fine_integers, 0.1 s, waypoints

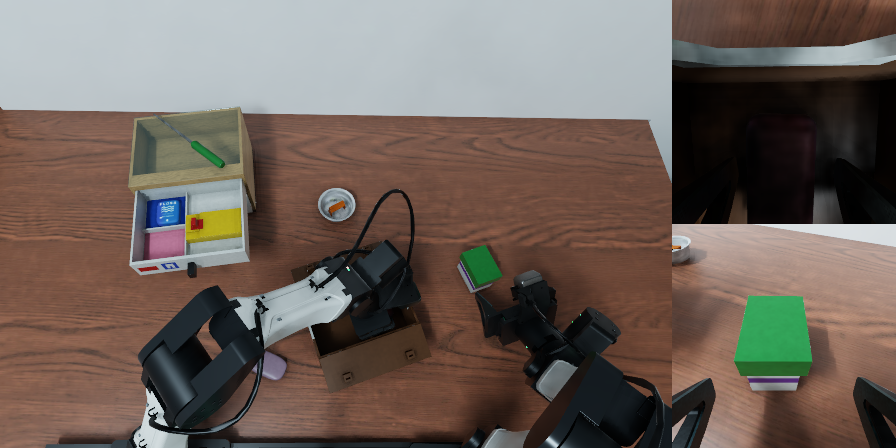R 297 -336 66, 86 30 -42, 35 -94 4, 90. L 266 -100 24, 9 -29 -95, -95 -33 1, 61. Camera 18 -35 879, 46 1 -89, 2 -100 -1
29685,-33569,6552,-24820,-4752,-15898,8974,26581,-9972,2411,23906,-17040,3649,6064

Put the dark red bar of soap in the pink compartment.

28980,-32801,5690,-24656,-4300,-15486,9100,26540,-9991,2401,23903,-17038,3726,6160
